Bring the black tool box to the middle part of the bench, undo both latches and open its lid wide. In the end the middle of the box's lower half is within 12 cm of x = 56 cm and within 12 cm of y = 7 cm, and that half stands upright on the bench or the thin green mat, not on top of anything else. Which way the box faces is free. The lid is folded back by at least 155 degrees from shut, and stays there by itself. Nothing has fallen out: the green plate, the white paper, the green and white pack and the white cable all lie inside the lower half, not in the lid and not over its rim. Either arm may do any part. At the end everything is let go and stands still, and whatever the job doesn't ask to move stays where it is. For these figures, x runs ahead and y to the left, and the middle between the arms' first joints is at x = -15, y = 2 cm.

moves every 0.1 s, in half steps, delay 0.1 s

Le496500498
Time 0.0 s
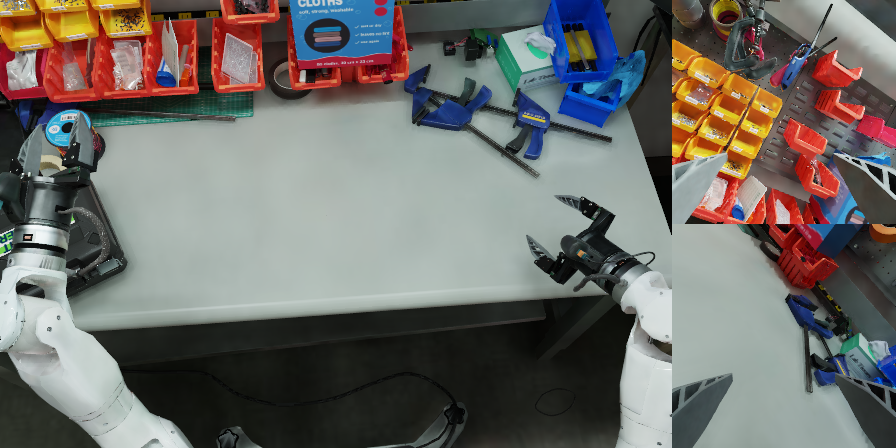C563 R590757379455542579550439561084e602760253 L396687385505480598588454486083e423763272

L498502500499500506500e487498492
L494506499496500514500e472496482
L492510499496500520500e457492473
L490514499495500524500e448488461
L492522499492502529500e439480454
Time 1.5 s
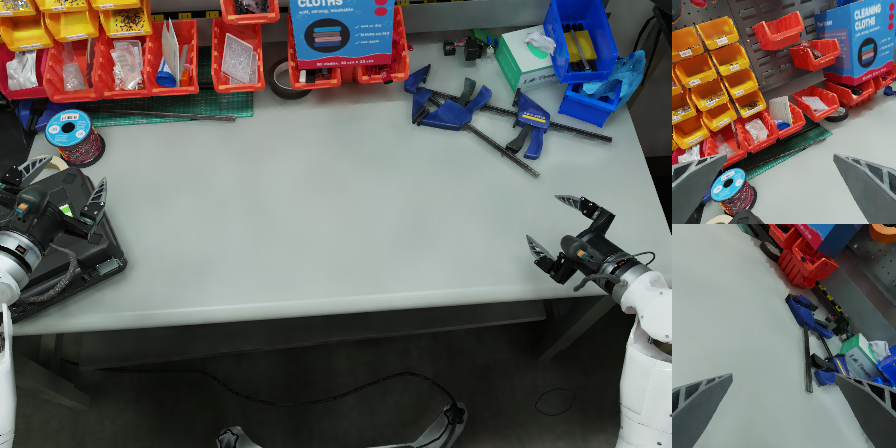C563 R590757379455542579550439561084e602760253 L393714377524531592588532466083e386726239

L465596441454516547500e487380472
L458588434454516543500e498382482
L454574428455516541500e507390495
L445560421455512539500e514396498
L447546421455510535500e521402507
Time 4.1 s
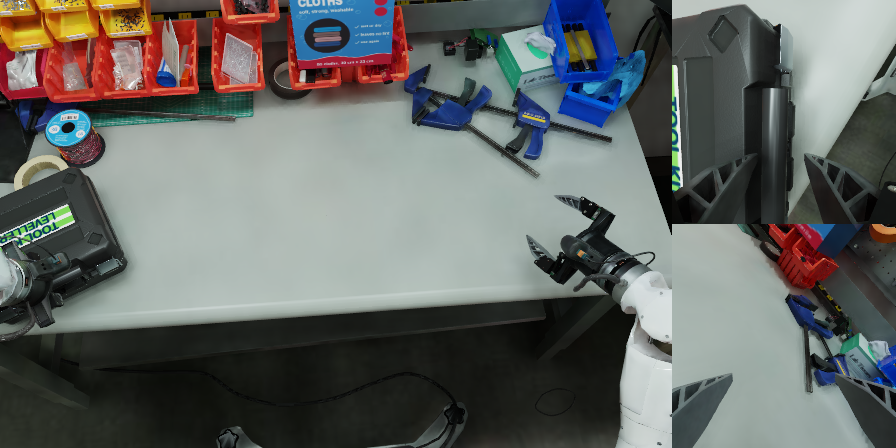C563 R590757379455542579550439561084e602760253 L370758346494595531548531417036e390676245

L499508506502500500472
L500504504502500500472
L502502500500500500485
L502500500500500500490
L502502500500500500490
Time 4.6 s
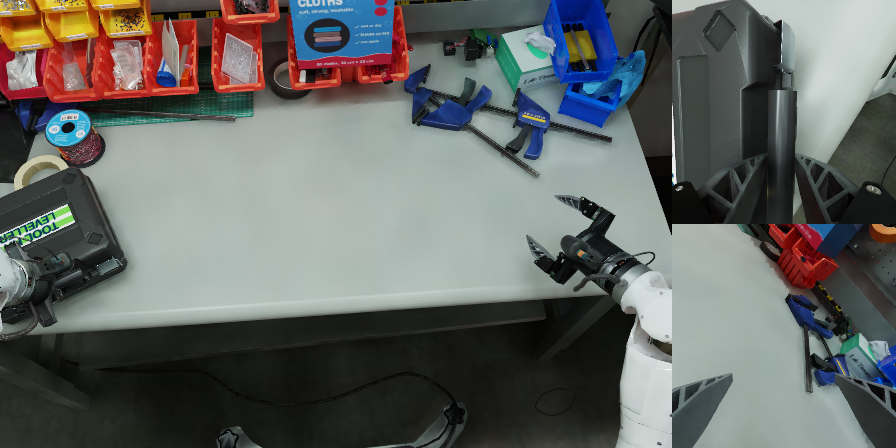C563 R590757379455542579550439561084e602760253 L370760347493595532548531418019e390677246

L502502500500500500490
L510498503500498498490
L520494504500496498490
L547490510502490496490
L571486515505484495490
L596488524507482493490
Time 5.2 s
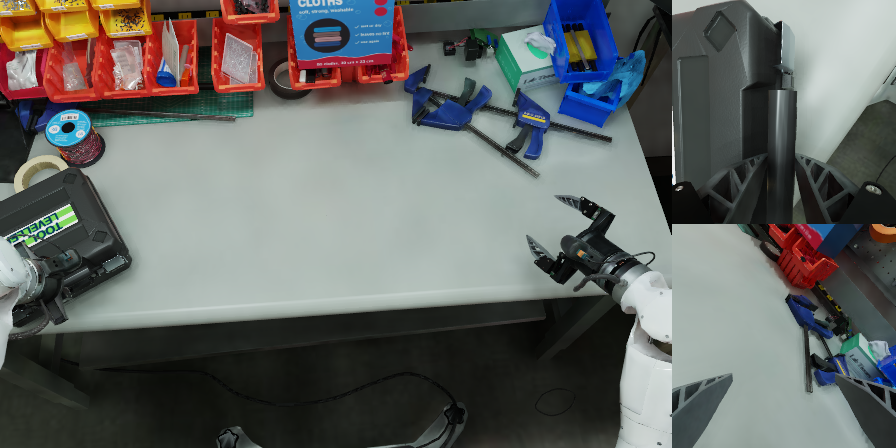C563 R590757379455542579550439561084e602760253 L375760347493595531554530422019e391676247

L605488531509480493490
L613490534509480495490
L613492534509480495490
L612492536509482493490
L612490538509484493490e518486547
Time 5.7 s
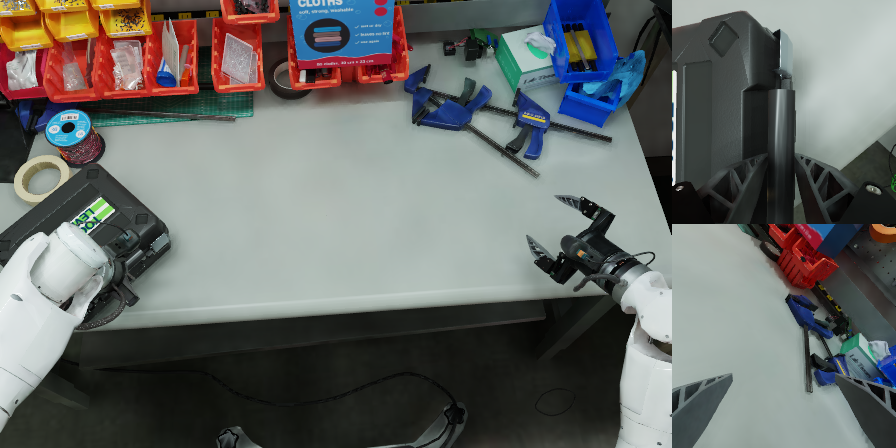C563 R590757379455542579550439561084e602760253 L400759354491593535572530438019e392676252

L612490540511486495490e536464553
L608492537510486497490
L604492539508484497490
L606492541511486495490e571444561
L607492545513488496490e592432558
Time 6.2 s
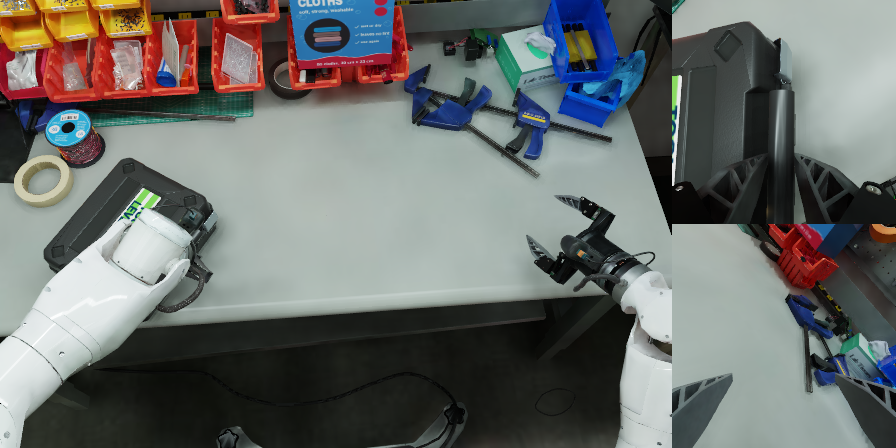C563 R590757379455542579550439561084e602760253 L428759363490591540583530454019e401670266

L594492540510486499490
L591492543510486501490
L601492545510490499490
L605492545510492497490
L603492545511492495490e594486542
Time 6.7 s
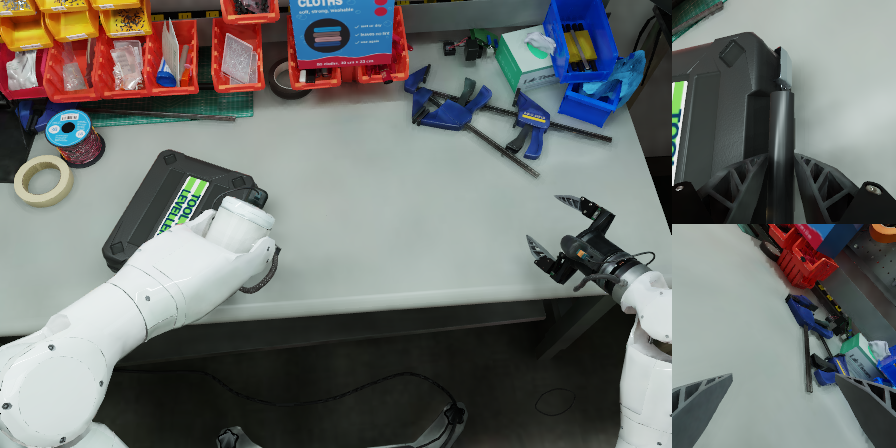C563 R590757379455542579550439561084e602760253 L454759373486588545589531467019e423660281

L603492547512492497490e594494538
L601492547512494499490
L595494544510496497490
L594496540509496495490
L575500531508498497490
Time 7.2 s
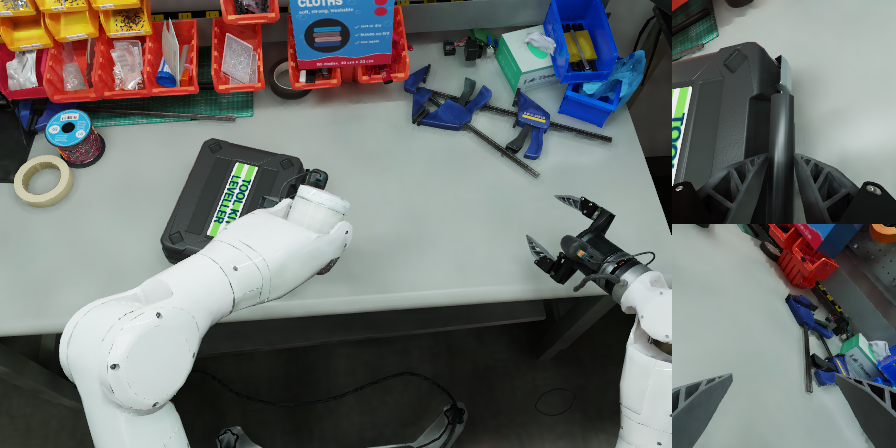C563 R590757379455542579550439561084e602760253 L480759384485584552592531477019e445662291

L561506526506500499490
L540506515504498499490e511528522
L530506506e496526520
L520508500
L512506497
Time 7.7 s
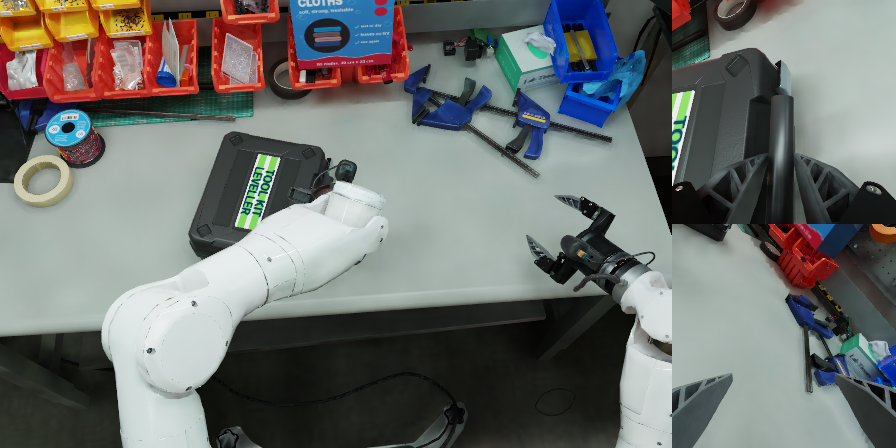C563 R590757379455542579550439561084e602760253 L488759388484582555593532480019e451666296

L509506495
L507506495
L507506495
L507506495
L507506495
L507506495
L507506493498502500514
L507506493498502500512
L505502495500502500507
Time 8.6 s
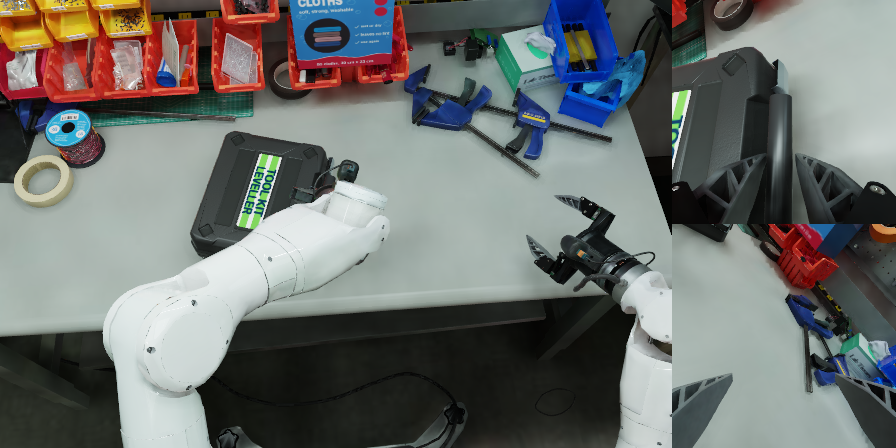C563 R590757379455542579550439561084e602760253 L490760388485582555593531479026e450667296

Le483512508
L494490499e475512507
L490488497
L492472483
L492458467
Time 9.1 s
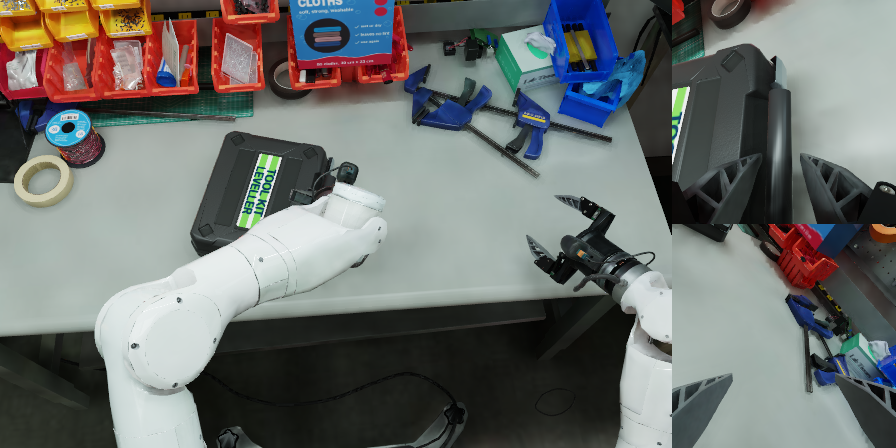C563 R590757379455542579550439561084e602760253 L489758386485582555593531478030e445667296

L491460442
L485470424e450474468
L486488420e449486476
L491500424
L491510442
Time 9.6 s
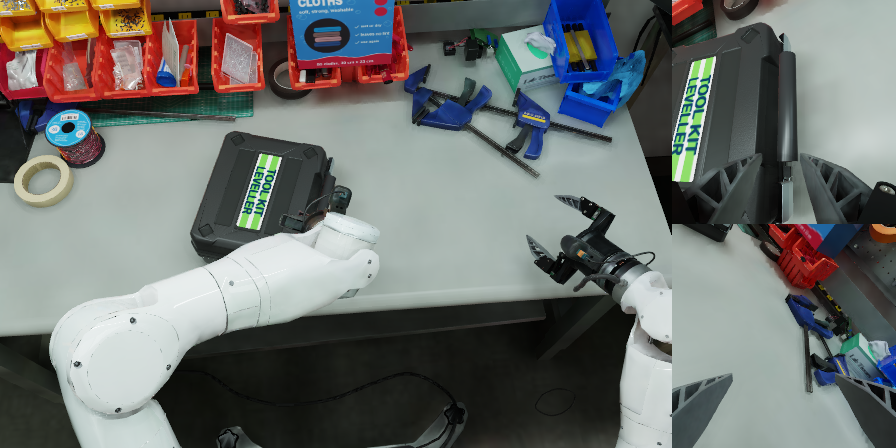C563 R590757379455542579550439561084e602760253 L486753370485582555593531478030e437662290

L489510460
L493506479e484508502
L495500493e489510505
hold
L498496502
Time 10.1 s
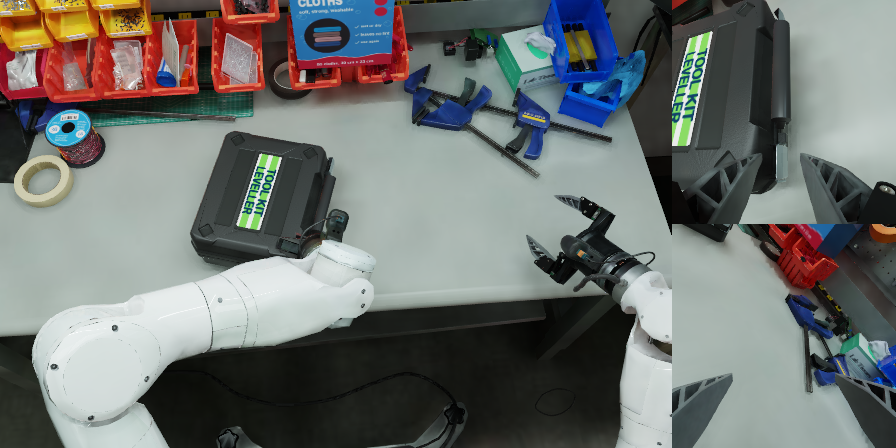C563 R590757379455542579550439561084e602760253 L485755363486582555593531478030e433662288

L498496502
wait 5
L496510501500496500500
L494522499
L492536499
L494540503e491532523
L496536500e489534523
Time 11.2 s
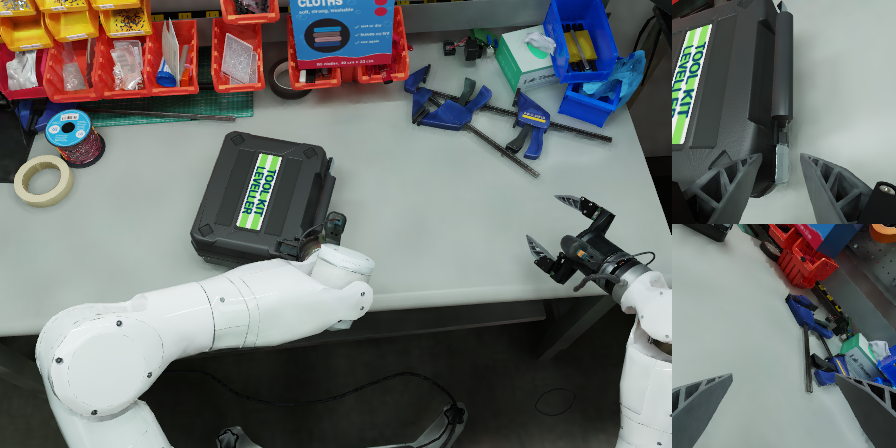C563 R590757379455542579550439561084e602760253 L484759364484582555593531480030e433663290

L500530498
L508516497
L517510494
L525516491
L529518493e511524522
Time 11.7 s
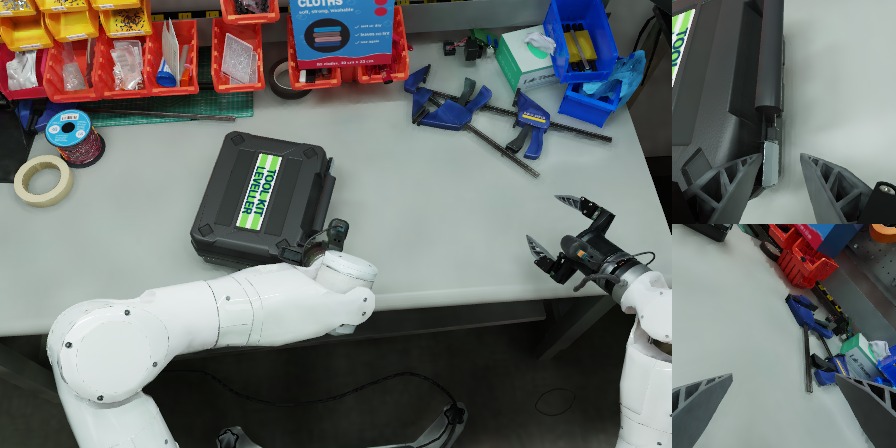C563 R590757379455542579550439561084e602760253 L486764363484582555593531480030e434669294

L523524493e505532523
L517530494
L508530497
L500532498
L500504496
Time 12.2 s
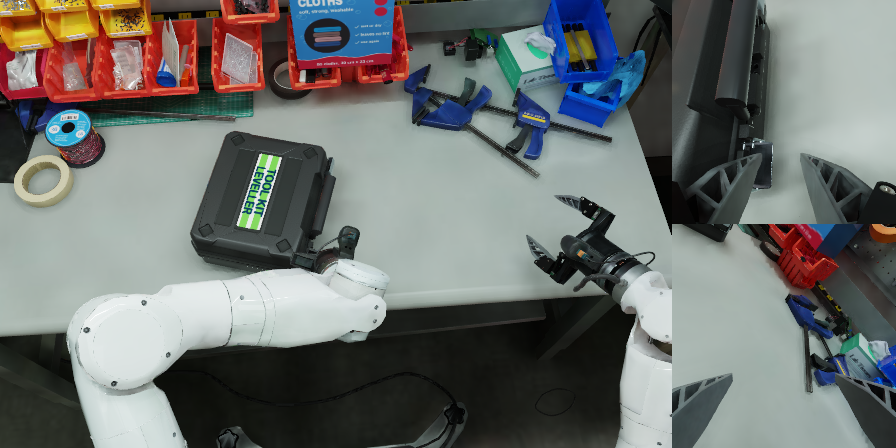C563 R590757379455542579550439561084e602760253 L489769363484582555593531480030e435673297

L505476491
L504442499e488484486
L499426508e482480482
L496426534
L495432554
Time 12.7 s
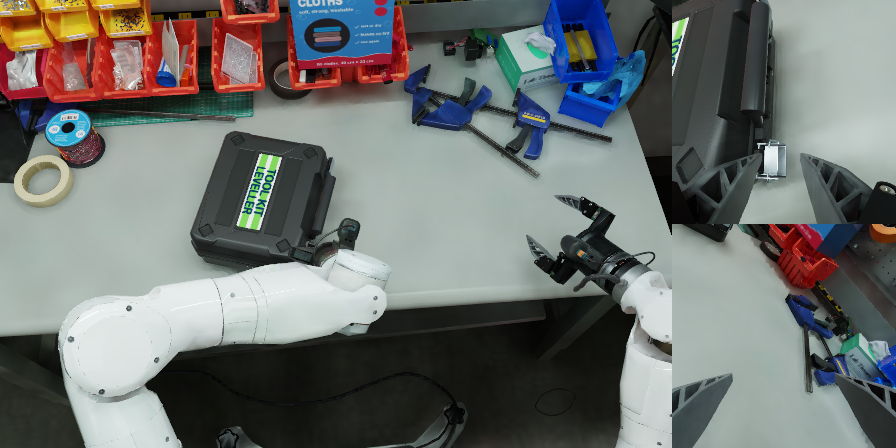C563 R590757379455542579550439561084e602760253 L489759363484582554592532479030e434671296

L500454581
L508472600
L513490610
L514498615
L515506609
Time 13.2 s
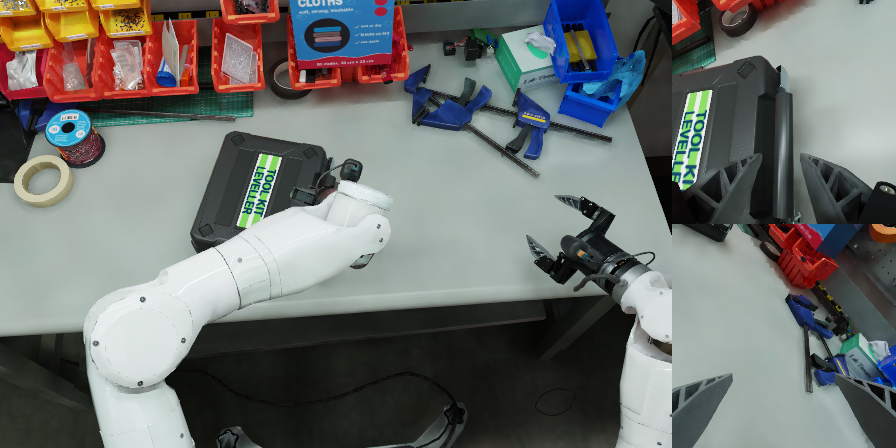C563 R590757379455542579550439561084e602760253 L491750386485582555592531479030e442673299

L516508603
L512514582
L508518563
L505516539
L504512521e534508500
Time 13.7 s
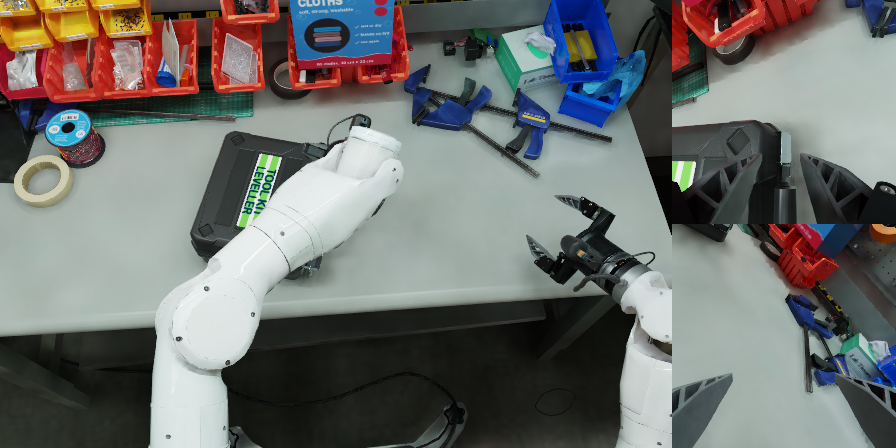C563 R590757379455542579550439561084e602760253 L495752407485582555593531479030e457684305

L501506510e521496496
L493498505
L496498501
hold
hold
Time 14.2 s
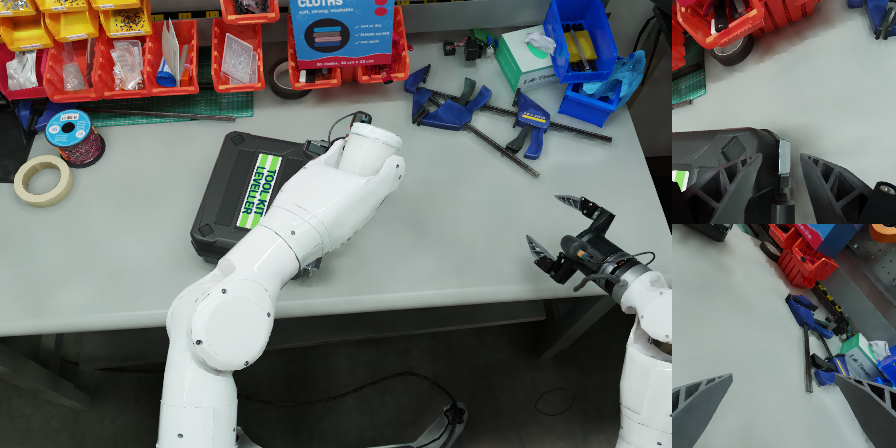C563 R590757379455542579550439561084e602760253 L495754409484582555593531480030e461685305

hold
L499514508
L498528514
L497540512
L497540508
L498534502
L500528500e510500499
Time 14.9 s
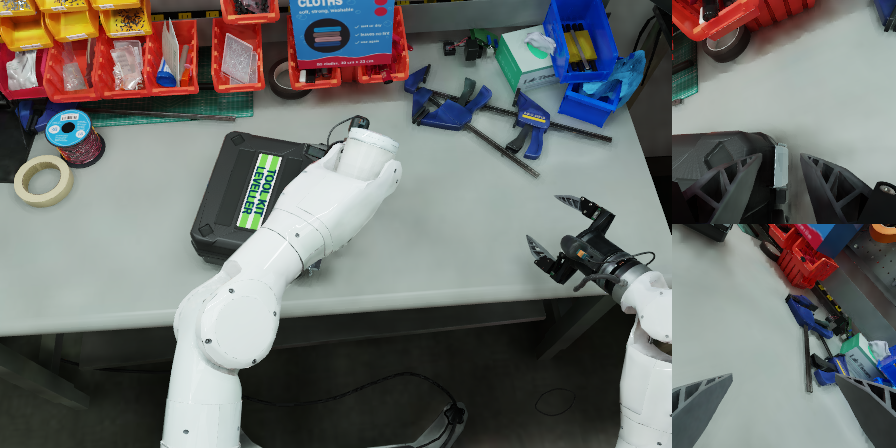C563 R590757379455542579550439561084e602760253 L494761411485582555593531480030e463689306

L508518497e519496496
L515508496
L523508497
L527516493
L523528493
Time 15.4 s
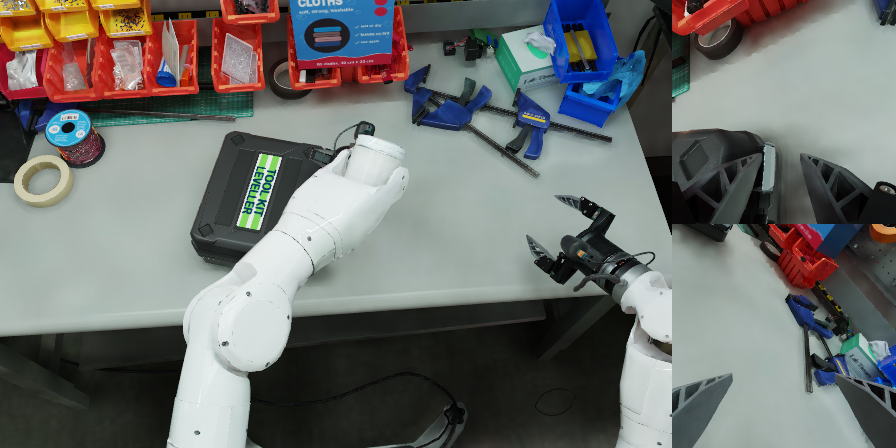C563 R590757379455542579550439561084e602760253 L497764411484582555593532480030e466690306

L517532494
L508532497
L502532498
L504504497
L509476493e513482494
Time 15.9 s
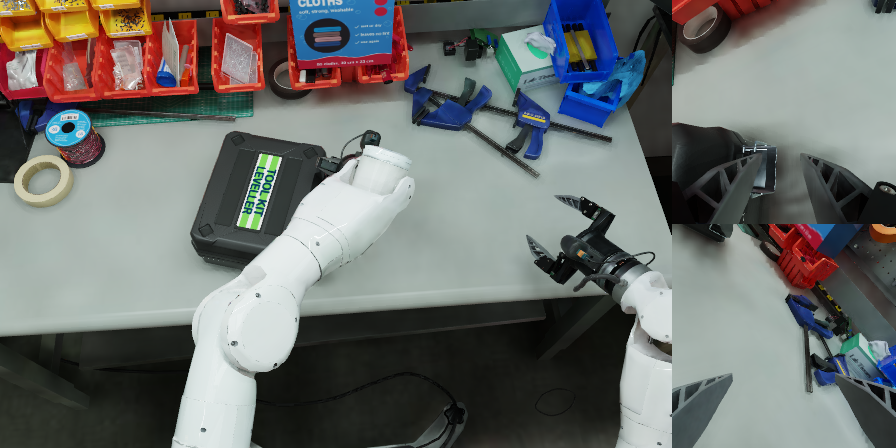C563 R590757379455542579550439561084e602760253 L499770410484582555593531480030e467692306

L505444495e507464489
L496424498
L484424486506500501500
L479432471508502497500
L475454444508506497505
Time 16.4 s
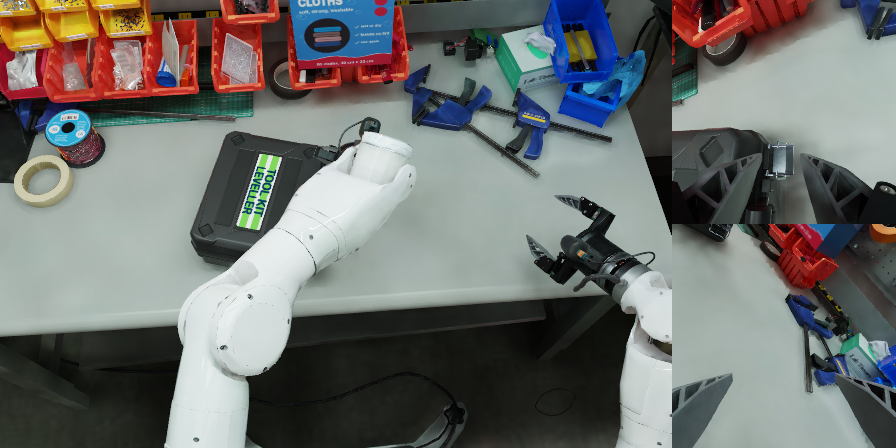C563 R590757379455542579550439561084e602760253 L497754407485581557593531481030e462680302

L471470426508506499505
L473490412506506501500
L474498412508504499500e420460466
L479510423508504499500e429478473
L486518436508506497500
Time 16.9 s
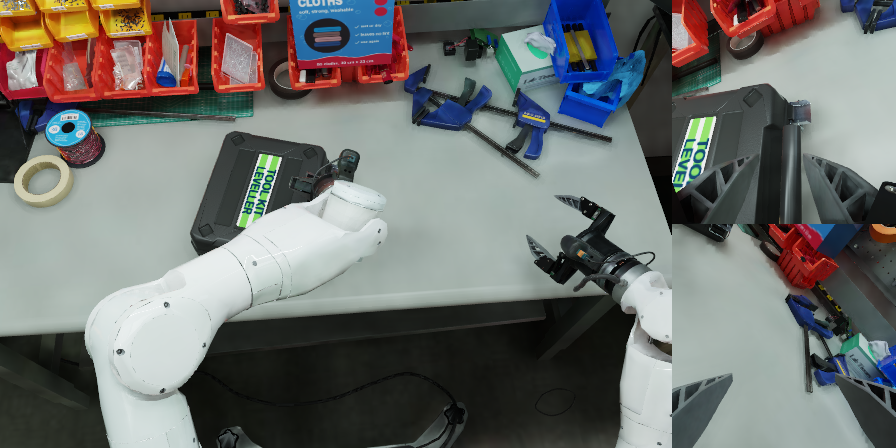C563 R590757379455542579550439561084e602760253 L490750390488576564593531481034e444666295

L491516457506506499500
L491514473504504500500
L495508489
L497504496
hold
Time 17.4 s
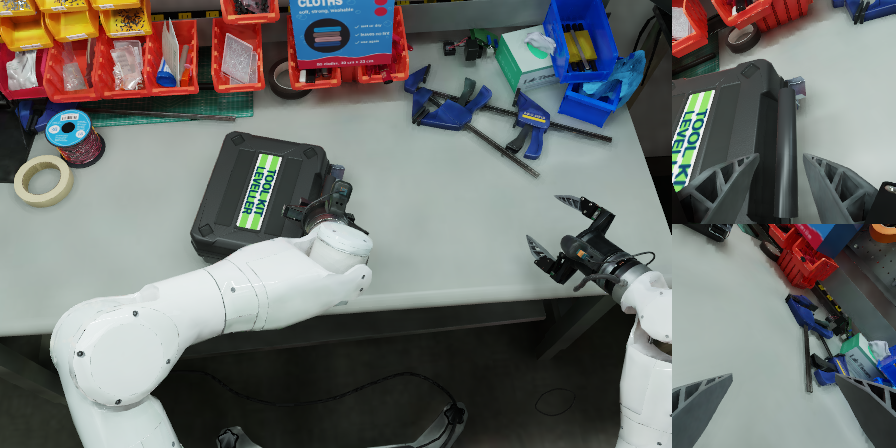C563 R590757379455542579550439561084e602760253 L488753381491573568593530479034e437665292

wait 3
L498504500504500500500
L498512498508502499500
L496528500508504499500
L495540505506504499500
L497532508
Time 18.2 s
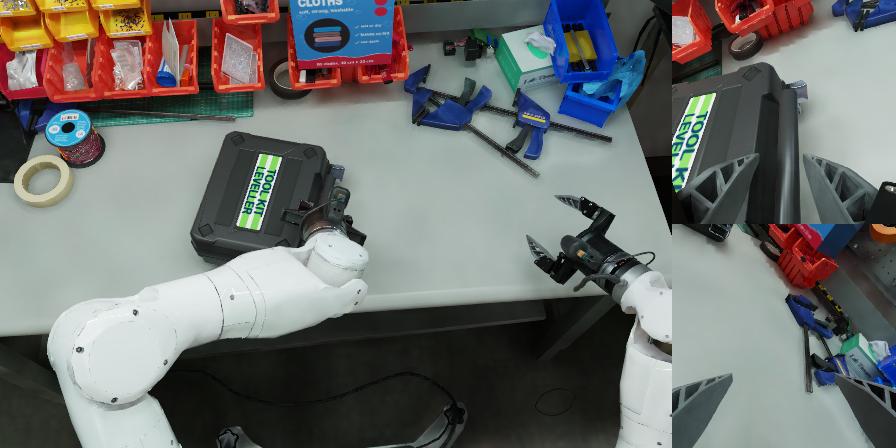C563 R590757379455542579550439561084e602760253 L488755383492568573593531480034e436666292

L499520508
L501508506500500500478
L502506502500500500478
L502504500500502500488
L500504500500502500494
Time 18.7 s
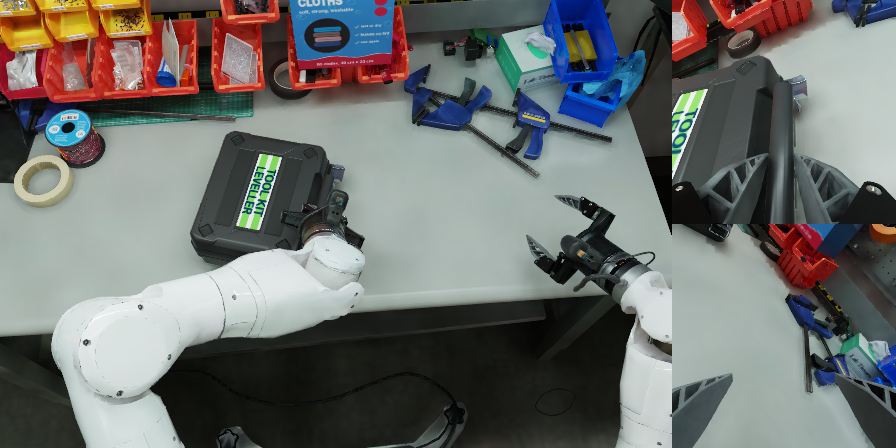C563 R590757379455542579550439561084e602760253 L487759384493568573593531480019e436668294

L500504500498500500494
L500504500498500500494
L500504500498500500504
L500504498
L500504498
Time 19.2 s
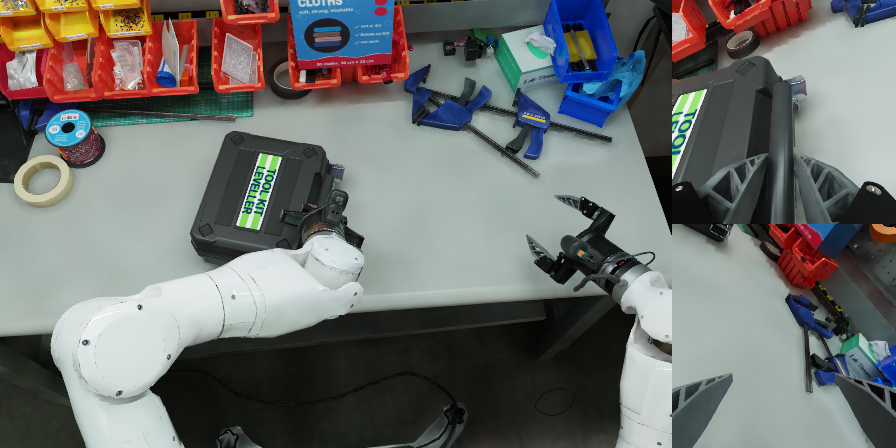C563 R590757379455542579550439561084e602760253 L487759384493568573593531479019e435667294

L500504498
L500504498
L500504498
L500504498
L500494500
L498482500
L494458501
L493434505504500497500
L482410512504500497500
L474398513
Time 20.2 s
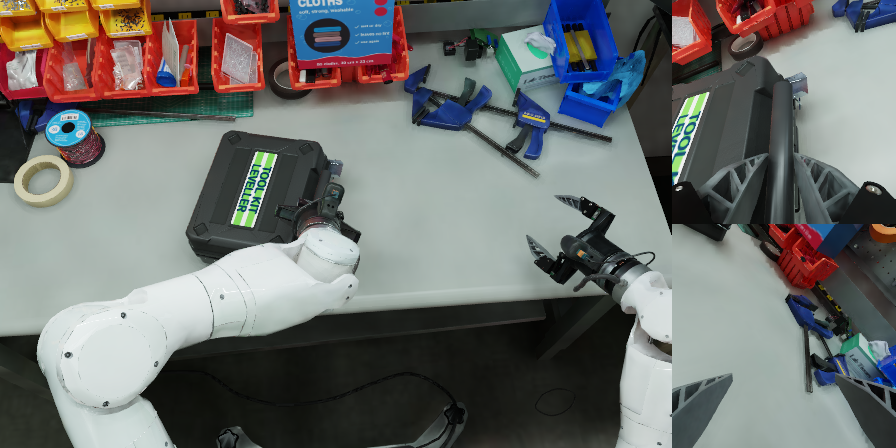C563 R590757379455542579550439561084e602760253 L485752383494570571593530478019e432664290

L459386519507498495500
L449384522507498495500
L433386524504498497500
L424392525504498497500
L414404528507498495500
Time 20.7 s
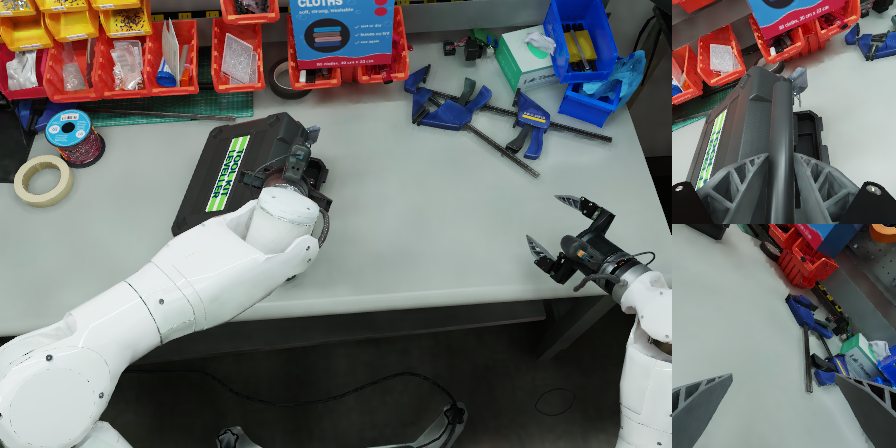C563 R590757379455542579550439561084e602760253 L473727386496570571593528477019e423659279

L406414531506498497500e465494457
L393428531504498497500e468496462
L385436530
L380454530502496496500
L381468530
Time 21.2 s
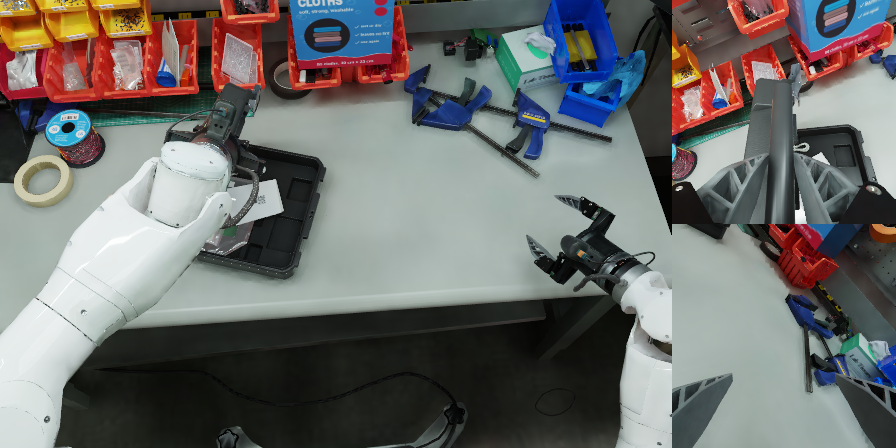C563 R590757379455542579550439561084e602760253 L449710392499569572594525477020e413659270

L380486530e480510485
L378500527500496496500e487506488
L374518525
L374532523498496498500
L386548522
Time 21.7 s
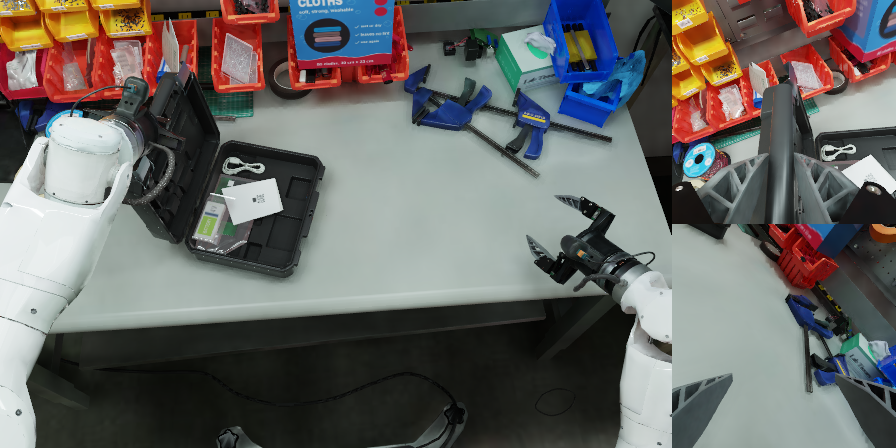C563 R590757379455542579550439561084e602760253 L419707400501568573595523478020e407664268

L391562521499498496500e492522515
L401576518e494524519
L406586515494498497500
L420594512
L426600513498500498500
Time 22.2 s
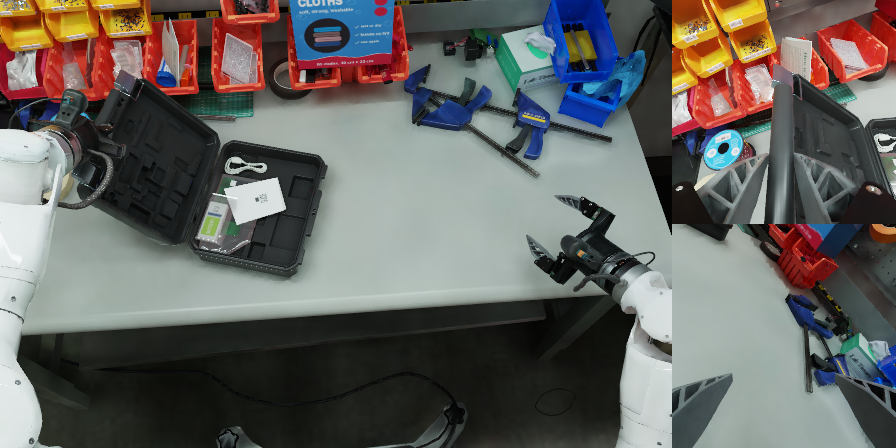C563 R590757379455542579550439561084e602760253 L391725406502568573596520479019e403673273

L438606511499502496500
L448608510
L463600508
L473592505498500498500
L486576502
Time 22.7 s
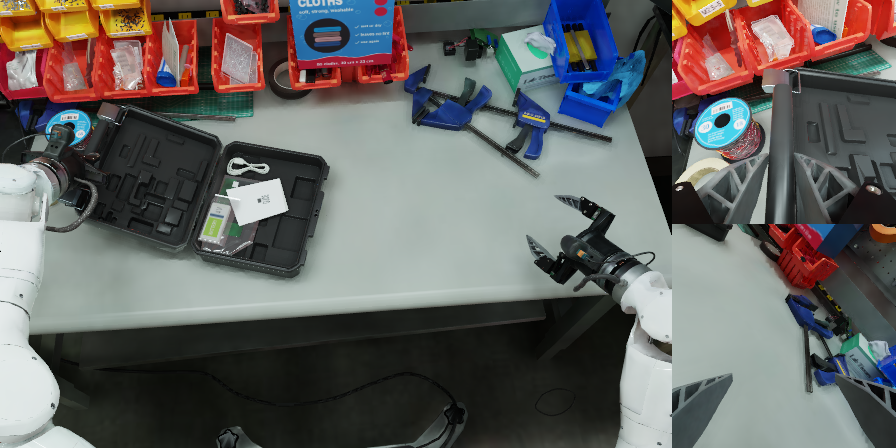C563 R590757379455542579550439561084e602760253 L379751408504569573596517478019e401684280

L490566503
L498550504500500498500
L502546502500500498490
L505530505
L506522503500502498504
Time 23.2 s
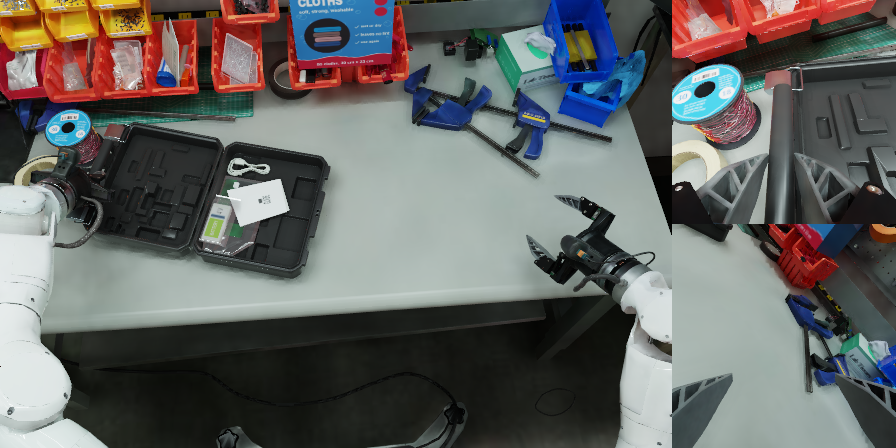C563 R590757379455542579550439561084e602760253 L377763408504569572596516479020e401691282

L504508502
L506502503500502500490
L506502503
L506502503500500500504
L506502503
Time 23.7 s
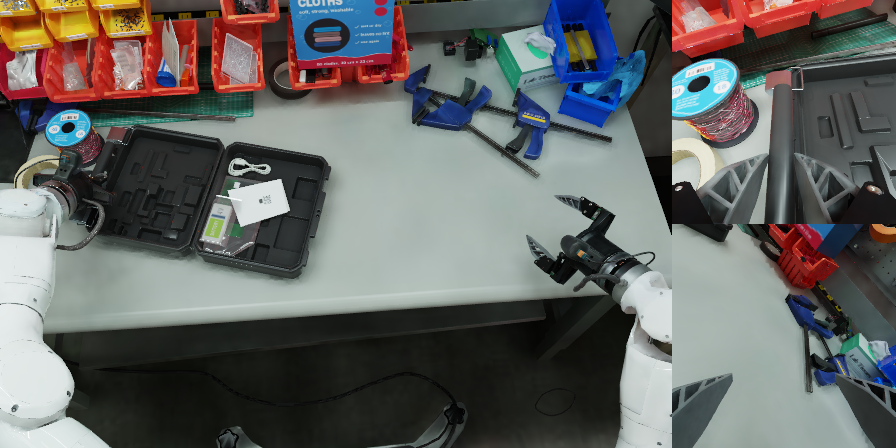C563 R590757379455542579550439561084e602760253 L377765408505569573597515479020e401692283

L504502500500500500490
L504502500
L506502501500502500504
L504500500500502500540
L504500500500502500540
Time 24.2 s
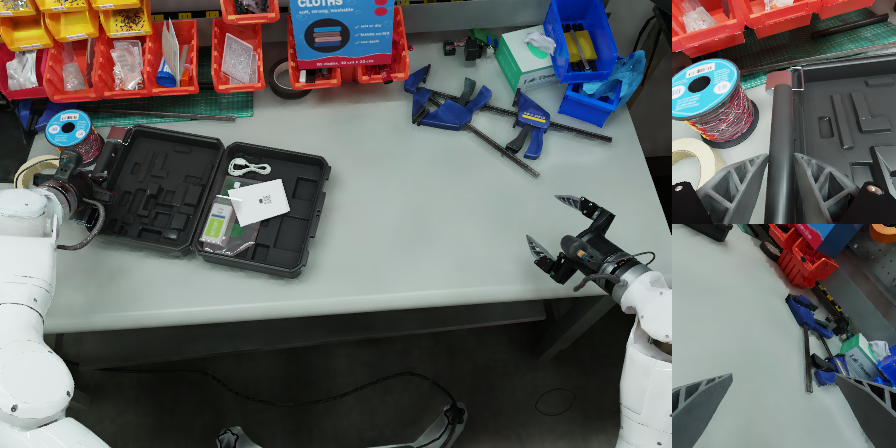C563 R590757379455542579550439561084e602760253 L377765408505569572597515479032e401692282

L501492494500500502528
L500484486500500502509
L499460472
L497442459
L497424457
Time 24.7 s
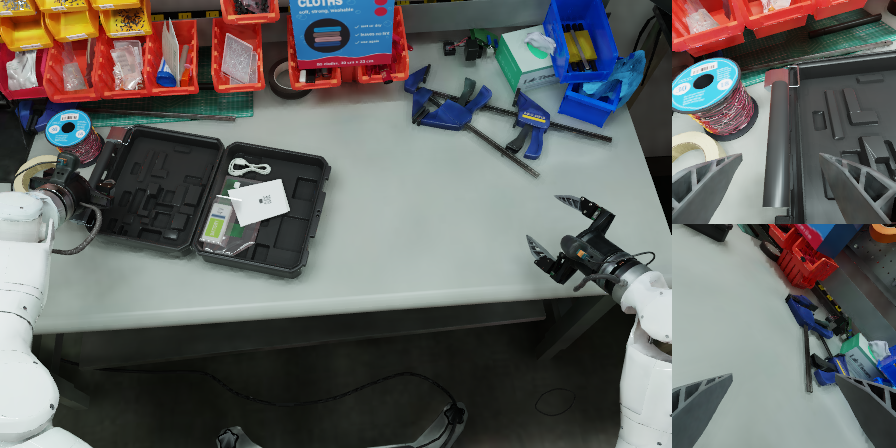C563 R590757379455542579550439561084e602760253 L377761403505569572596515479060e398688278

L499416456
L500424466
L499438474
L502462482
L501474490
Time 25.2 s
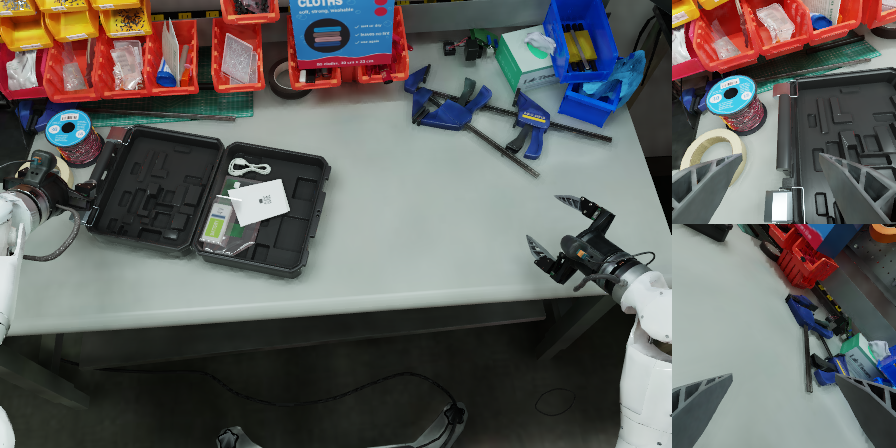C563 R590757379455542579550439561084e602760253 L376744394505569572596515479060e394681265

L500488496
L500492500
hold
hold
hold
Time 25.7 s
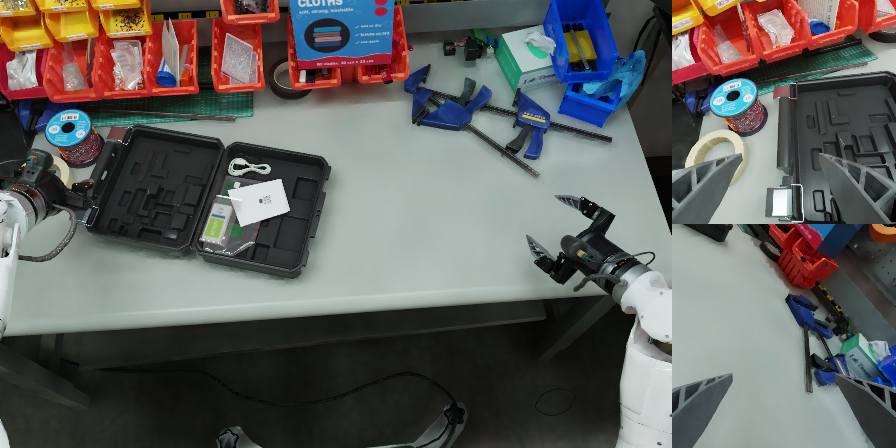C563 R590757379455542579550439561084e602760253 L376742393505569572596515479060e394680263

hold
hold
hold
hold
hold
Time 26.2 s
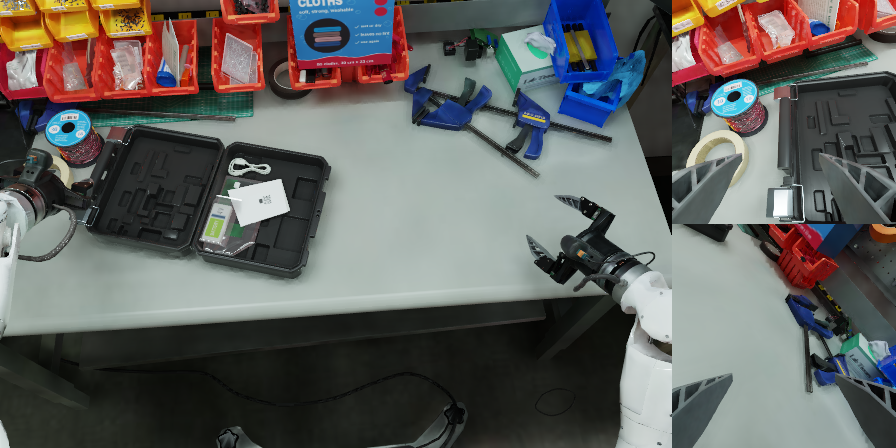C563 R590757379455542579550439561084e602760253 L376742393505569572596516479060e394680263

hold
hold
hold
hold
hold
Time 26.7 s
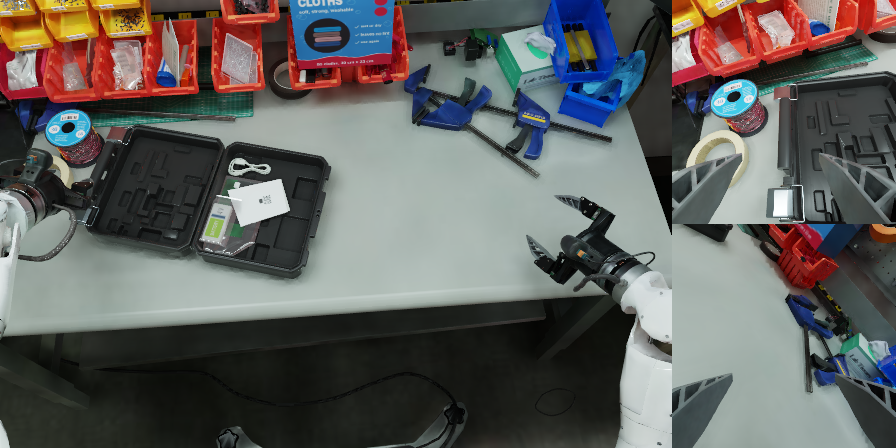C563 R590757379455542579550439561084e602760253 L376742393505569572596516479060e394680263

done
